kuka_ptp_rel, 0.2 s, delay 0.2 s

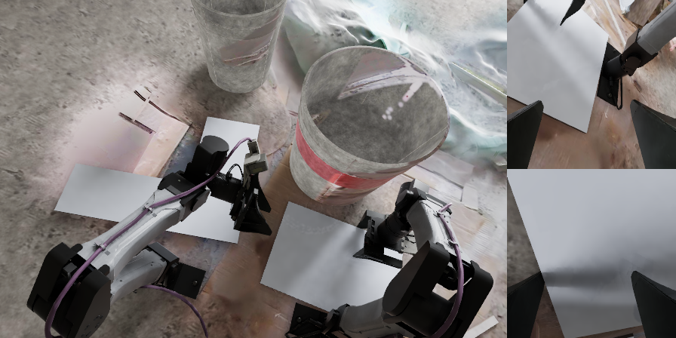R joints -13 101 61 -60 3 78, 246 -261 21, -18 -2 -98, -98 1 18, 87. L joints -16 65 35 -7 69 -7, 184 13 178, 3 -98 -21, -74 -16 65, 87. Camera -5 21 844, 40 8 -91, 30 -95 5

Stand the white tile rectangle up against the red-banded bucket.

R: PTP_REL {A1 0.00, A2 -0.26, A3 0.17, A4 -0.42, A5 0.13, A6 -0.43}
L: PTP_REL {A1 0.06, A2 0.05, A3 0.18, A4 -0.51, A5 0.11, A6 0.47}
